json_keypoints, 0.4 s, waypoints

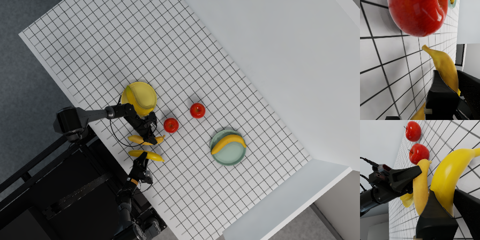R 194 -8 76, 80 39 -46, -26 -46 -85, 38. L 273 27 77, 5 -81 -58, -12 -59 80, 32. Camera 403 -13 1368, 2 3 -100, 79 -62 0
{"right": {"points": [98.1, -54.7, 130.3, 201.4, 5.8, 100.2, 186.6, -21.1, 51.1]}, "left": {"points": [266.7, 124.5, 147.6, 269.9, 12.0, 98.4, 276.0, 42.6, 56.5]}}

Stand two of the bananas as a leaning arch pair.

{"right": {"points": [98.1, -54.6, 130.4, 199.6, 2.6, 94.2, 188.5, -17.4, 57.4]}, "left": {"points": [265.4, 123.4, 147.2, 268.0, 14.7, 93.0, 272.4, 36.2, 62.9]}}
